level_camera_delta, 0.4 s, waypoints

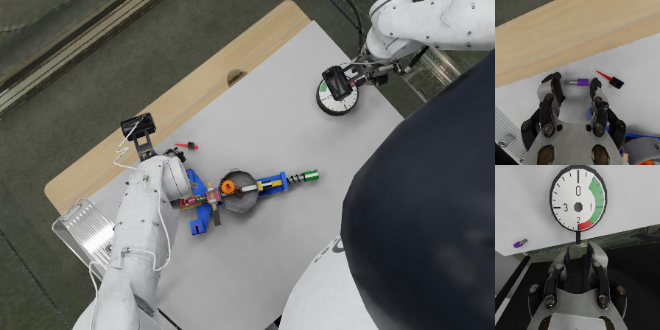R 274 999 398, 0 100 0, -42 0 91, 31. L -202 1069 217, -16 91 39, 93 0 37, 51. Camera 1082, 0 98 18, 100 0 0

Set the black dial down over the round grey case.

R500500500500500500501 L500500500500500500449
